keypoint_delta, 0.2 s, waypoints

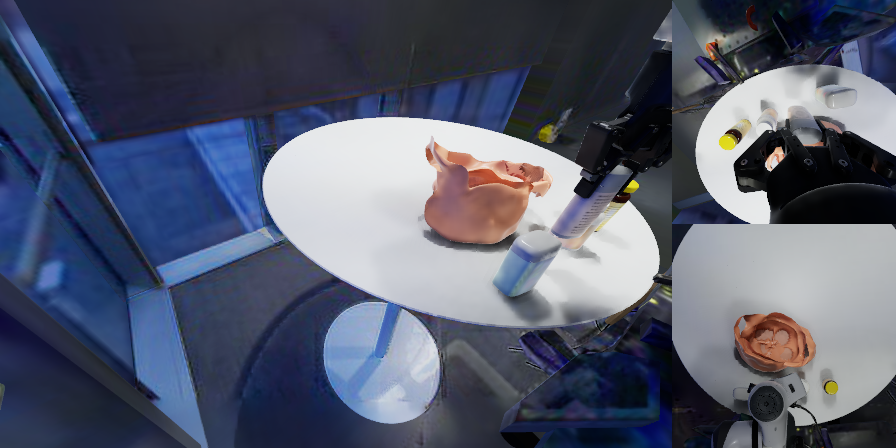R 381 189 325, 0 100 0, -99 1 -16, 48. Camera 342, 2 63 77, 100 -3 0

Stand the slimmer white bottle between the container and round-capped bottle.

R494544499461501493540501507
